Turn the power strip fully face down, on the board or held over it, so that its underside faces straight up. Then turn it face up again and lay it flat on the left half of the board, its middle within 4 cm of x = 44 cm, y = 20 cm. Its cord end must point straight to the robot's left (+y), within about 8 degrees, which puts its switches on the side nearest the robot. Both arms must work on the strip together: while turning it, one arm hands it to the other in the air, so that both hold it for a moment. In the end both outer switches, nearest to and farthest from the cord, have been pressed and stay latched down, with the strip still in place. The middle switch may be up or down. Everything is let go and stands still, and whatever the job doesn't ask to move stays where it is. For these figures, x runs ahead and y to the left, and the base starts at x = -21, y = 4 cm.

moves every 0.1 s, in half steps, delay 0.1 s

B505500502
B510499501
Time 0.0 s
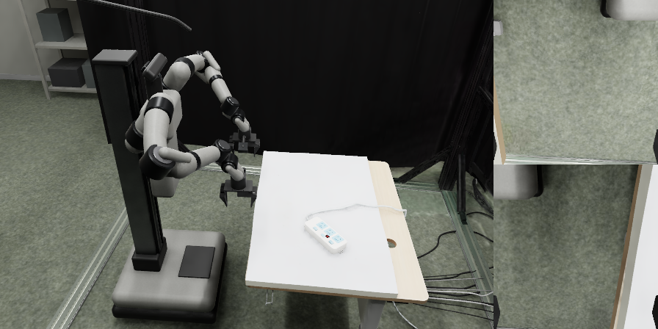C534 R498750545501600502600499497089e442664490 L500753635499600501400498504089e451663690

B514498501
B518498500
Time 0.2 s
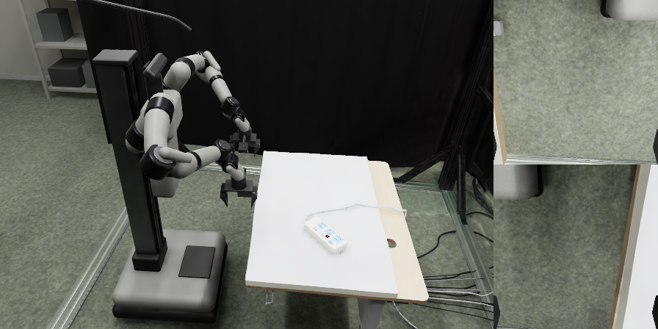C534 R499750545501600502600499497089e443664490 L501753635499600501400498504089e452663690

B519497500
B519497500
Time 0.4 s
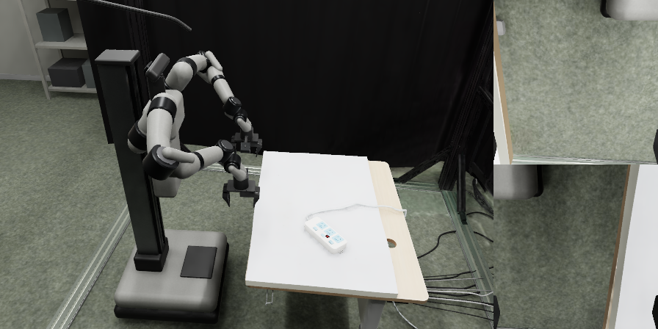C534 R501750545501600502600499497089e445664490 L503753635499600501400498504089e454663690

B519497500
B519497500
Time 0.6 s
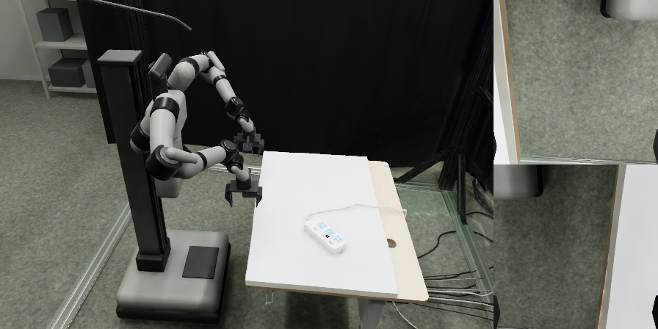C534 R503750545501600502600499497089e447664490 L505753635499600501400498504089e456663690

B519497500
B519497500
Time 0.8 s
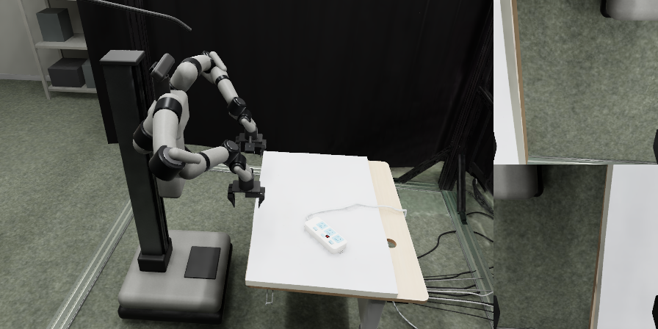C534 R506750544501600502600499497089e450664489 L507753634499600501400498504089e459663689

B519497500
B519497500
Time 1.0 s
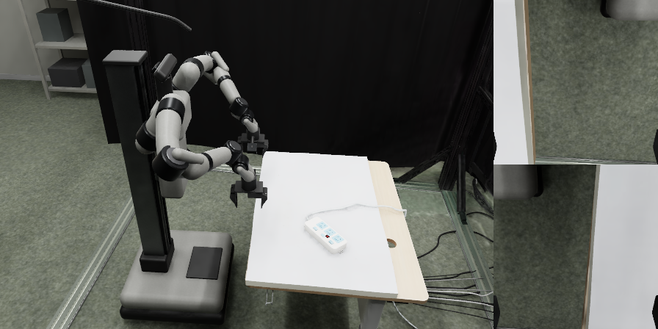C534 R509750544501600502600499497089e453664489 L510753634499600501400498504089e462663689

B519496500
B519496500
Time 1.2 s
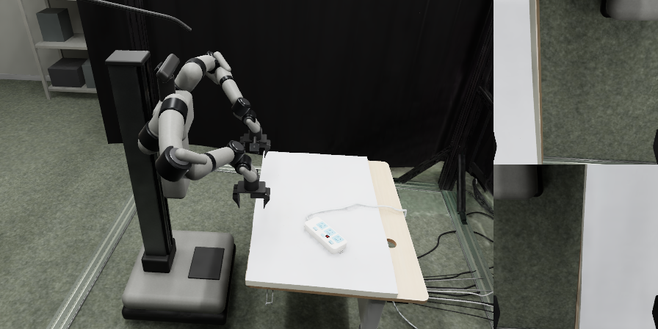C534 R511750543501600502600499497089e455664488 L513753633499600501400498504089e464663688

B519496500
B519497500
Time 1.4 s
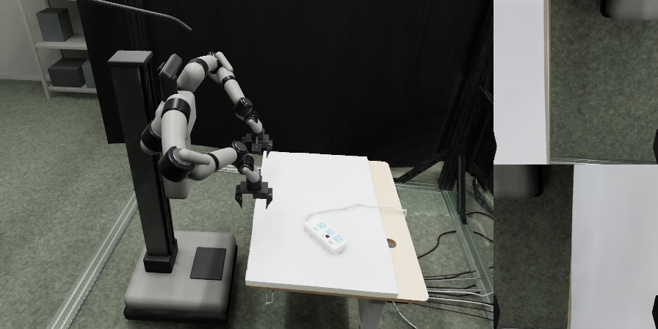C534 R513750543501600502600499497089e457664488 L515753633499600501400498504089e466663688

B519497500
B519497500
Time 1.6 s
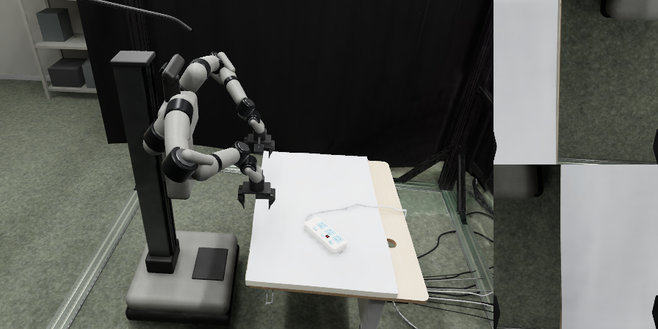C534 R515750542501600502600499497089e459664488 L517753633499600501400498504089e468663688

B519497500
B519497500
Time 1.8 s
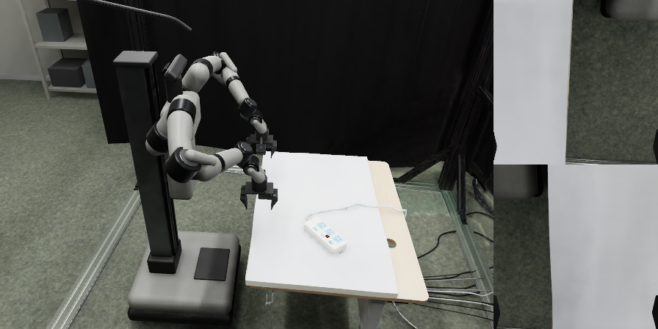C534 R518750542501600502600499497089e462664487 L520753632499600501400498504089e471663687

B519497500
B519497500
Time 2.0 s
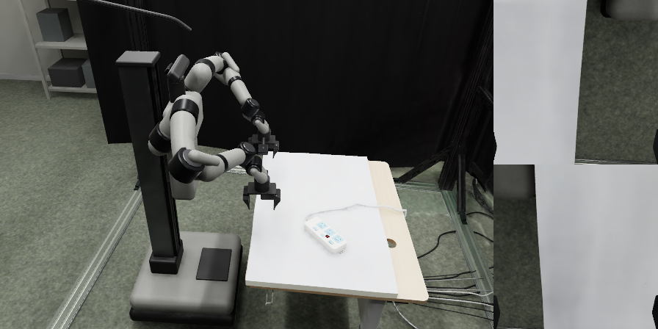C534 R520750542501600502600499497089e464664487 L522753632499600501400498504089e473663687

B519496500
B519496500
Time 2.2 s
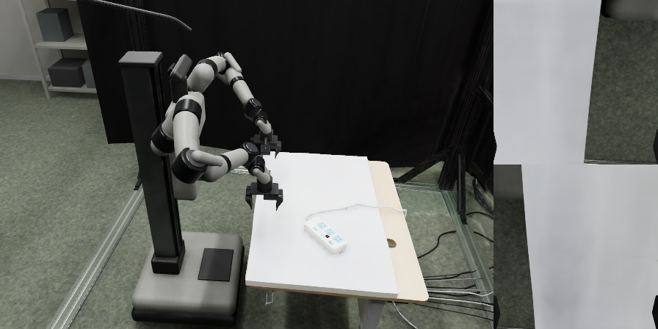C534 R522750541501600502600499497089e466664486 L524753631499600501400498504089e475663686

B519496500
B519497500
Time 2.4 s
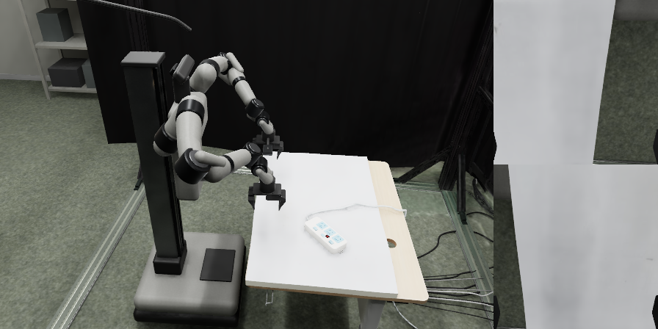C534 R525750541501600502600499497089e469664486 L527753631499600501400498504089e478663686

B519497500
B519497500
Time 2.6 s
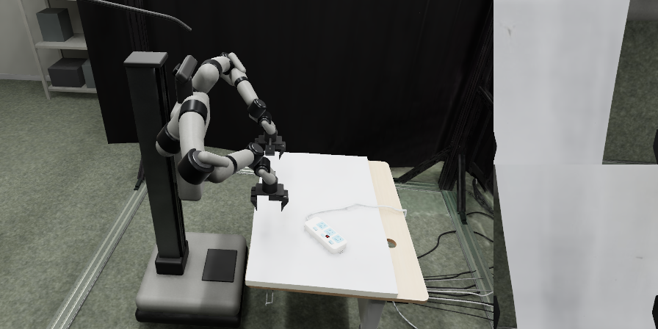C534 R527750540501600502600499497089e471664485 L529753630499600501400498504089e480663685

B519497500
B519497500
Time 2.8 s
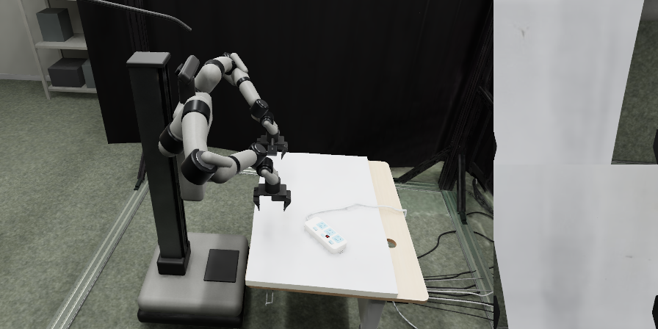C534 R530750540501600502600499497089e474664485 L532753630499600501400498504089e483663685

B519497500
B519497500
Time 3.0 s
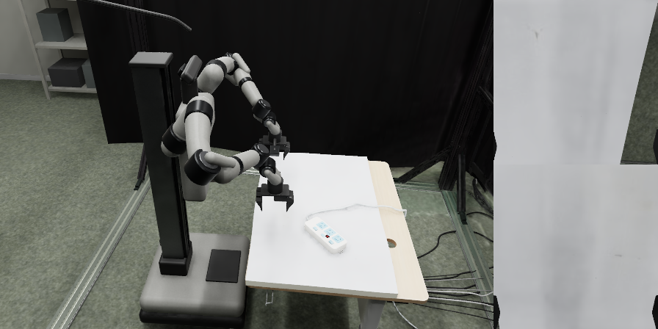C534 R532750539501600502600499497089e476664485 L534753629499600501400498504089e485663684

B519497500
B519496500
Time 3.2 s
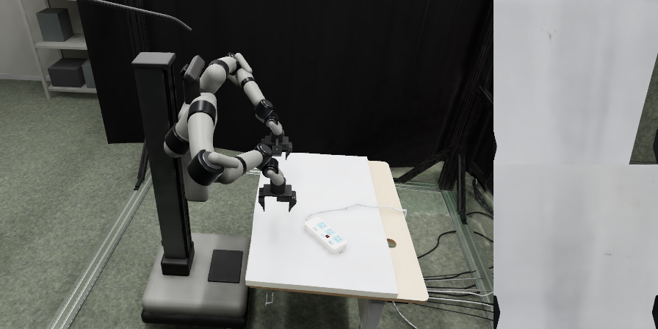C534 R534750539501600502600499497089e478664484 L536753629499600501400498504089e487663684

B519496500
B519496500
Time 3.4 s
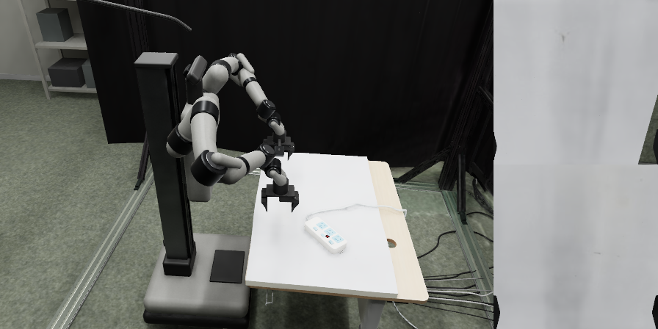C534 R537750538501600502600499497089e481664484 L539753629499600501400498504089e490663684

B519497500
B519497500
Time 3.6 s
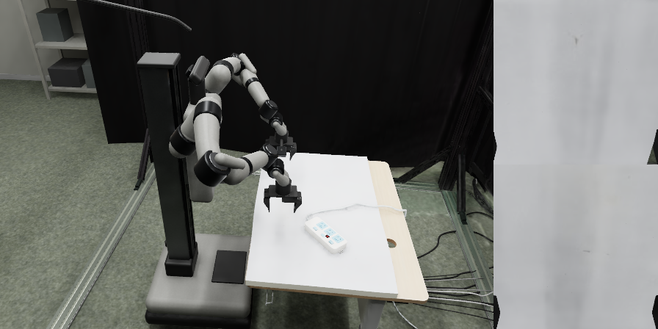C534 R539750538501600502600499497089e483664483 L540753628499600501400498504089e492663683

B519497500
B519497500
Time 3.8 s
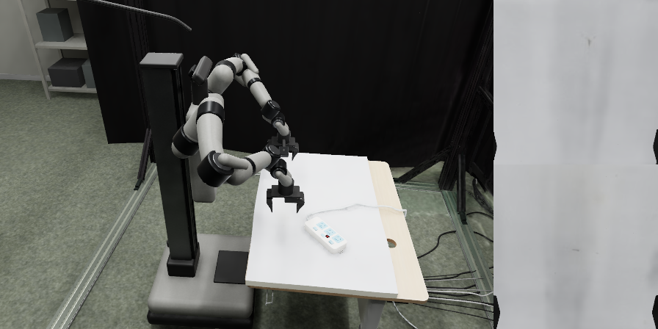C534 R542750538501600502600499497089e486664483 L543753628499600501400498504089e495663683

B519497500
B519497500
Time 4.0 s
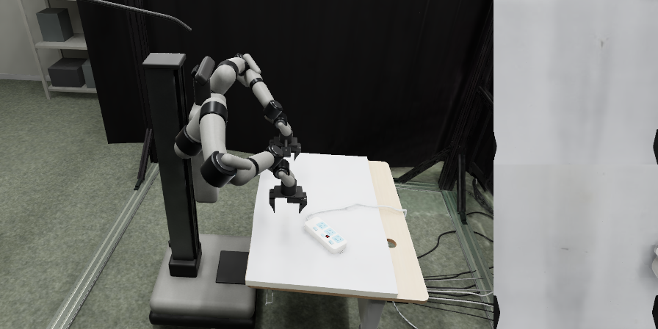C534 R543750537501600502600499497089e487664482 L545753627499600501400498504089e496663682

B519497500
B519496500
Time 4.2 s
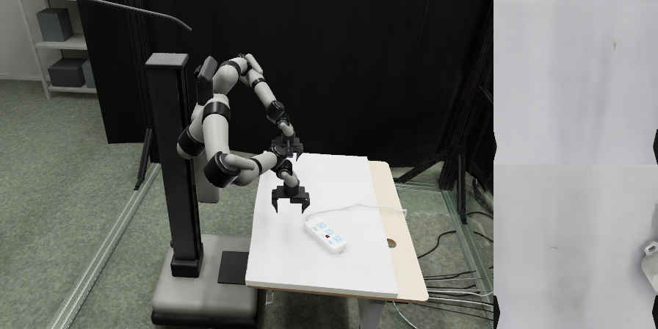C534 R546750537501600502600499497089e490664482 L547753627499600501400498504089e499663682

B519496500
B519496500
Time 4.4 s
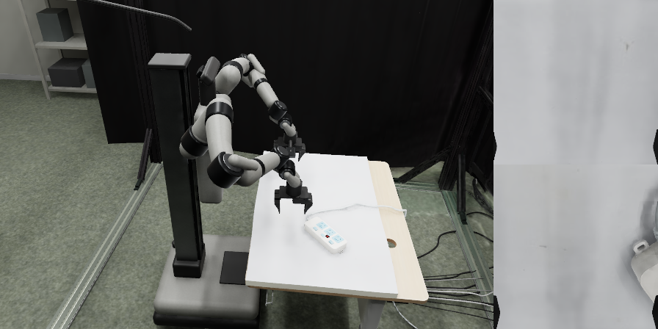C534 R549750536501600502600499497089e493664481 L550753626499600501400498504089e502663681

B519497500
B519497500
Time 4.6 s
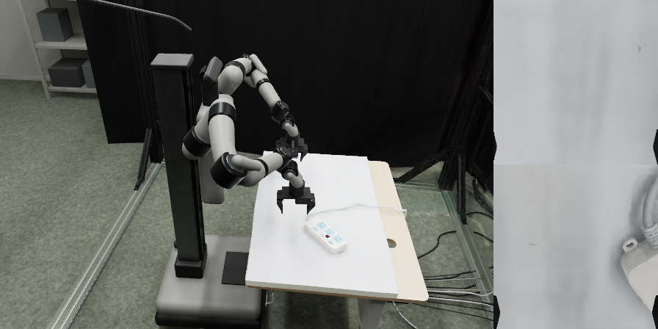C534 R551750536501600502600499497089e495664481 L553753626499600501400498504089e504663681

B519497500
B519497500
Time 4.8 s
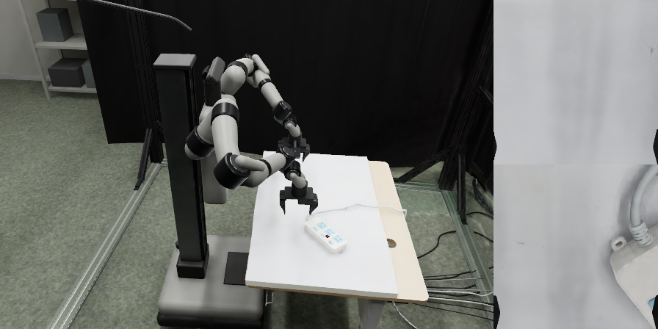C534 R553750535501600502600499497089e497664481 L555753626499600501400498504089e506663681

B519497500
B519497500
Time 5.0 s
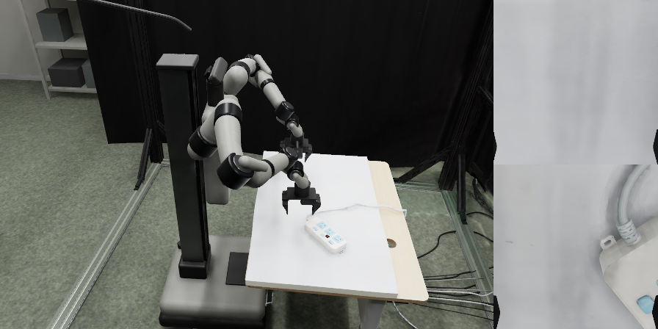C534 R556750535501600502600499497089e500664480 L557753625499600501400498504089e509663680

B514497500
B509498500
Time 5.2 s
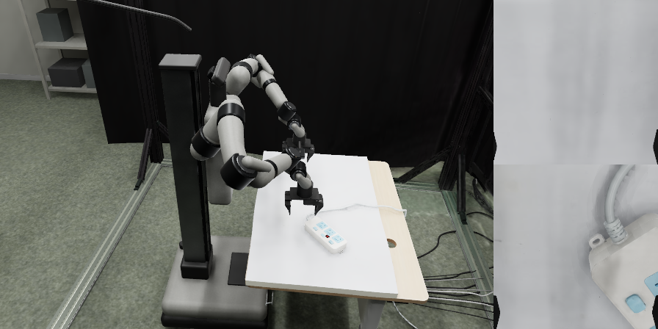C534 R558750535501600502600499497089e502664480 L560753625499600501400498504089e511663680

hold
hold
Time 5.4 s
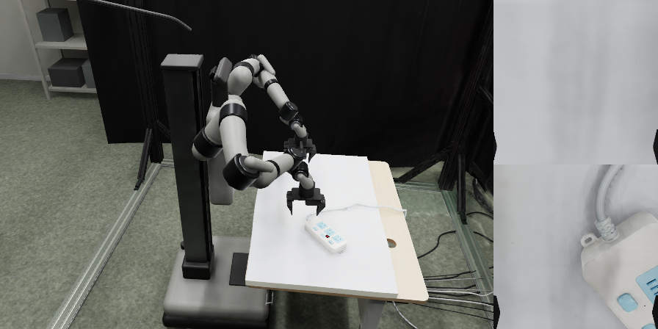C534 R559750534501600502600499497089e503664480 L560753625499600501400498504089e512663680

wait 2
R512500491500490500500
R525500481500478500500
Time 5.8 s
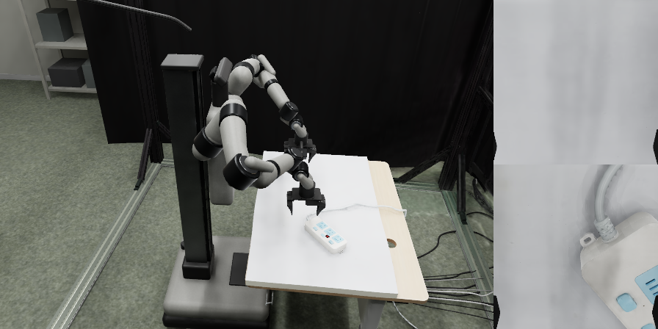C534 R559750535500600503600500500089e503664480 L561753625499600501400498504089e512663680

R551498451496460500500
R571496434496446498500
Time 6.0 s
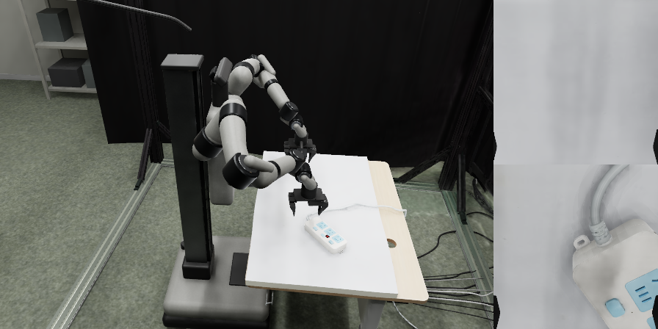C534 R563751532499600503599501515089e502663479 L561753625499600501400498504089e512663680

R584494425496442496500
R578498428496442498500
